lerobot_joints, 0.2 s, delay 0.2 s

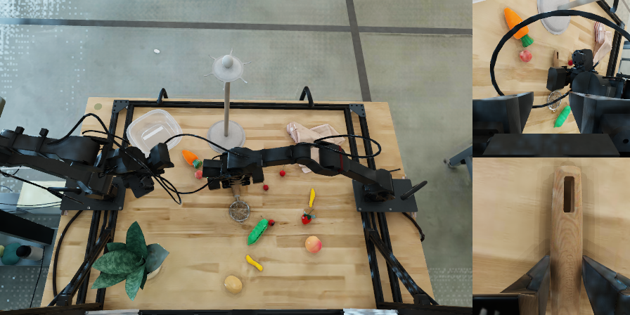R joints -3 144 119 -64 8 78, 47 22 16, 14 0 -99, 16 -99 2, 23. L joints -2 44 45 -51 -18 74, 22 230 211, 23 -65 -73, 16 -71 68, 42. Camera -313 52 1052, 40 -3 -91, 0 -100 3
{"right_j1.pos": -2.8, "right_j2.pos": 143.6, "right_j3.pos": 118.6, "right_j4.pos": -64.2, "right_j5.pos": 7.8, "right_j6.pos": 77.8, "right_grip.pos": 28, "left_j1.pos": -1.7, "left_j2.pos": 44.0, "left_j3.pos": 44.6, "left_j4.pos": -51.0, "left_j5.pos": -18.4, "left_j6.pos": 73.7, "left_grip.pos": 52}

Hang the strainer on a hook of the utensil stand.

{"right_j1.pos": -2.4, "right_j2.pos": 142.2, "right_j3.pos": 118.5, "right_j4.pos": -65.0, "right_j5.pos": 8.9, "right_j6.pos": 77.6, "right_grip.pos": 0, "left_j1.pos": -1.7, "left_j2.pos": 44.0, "left_j3.pos": 44.6, "left_j4.pos": -51.0, "left_j5.pos": -18.4, "left_j6.pos": 73.7, "left_grip.pos": 52}
